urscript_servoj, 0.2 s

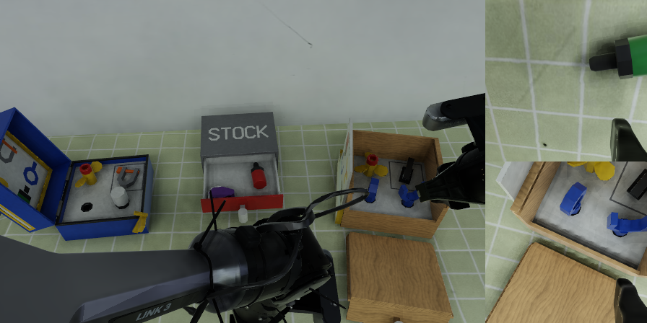R joints 15 85 -56 1 37 0, 351 -210 151, 45 11 -88, 23 -97 0, 20. L joints -55 110 -69 17 58 25, 234 56 47, 15 21 -97, -99 2 -15, 23. Camera 24 42 581, 67 2 -74, -1 -100 -4
servoj([0.2581, 1.4908, -0.9842, 0.0162, 0.6429, -0.0065]) # right
rq_move(204) # right
servoj([-0.9617, 1.9118, -1.1963, 0.2997, 1.0183, 0.4400]) # left
rq_move(197) # left

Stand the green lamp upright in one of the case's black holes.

rq_move(206) # right
servoj([-1.0672, 1.8962, -1.1542, 0.4755, 0.9848, 0.5906]) # left
rq_move(185) # left
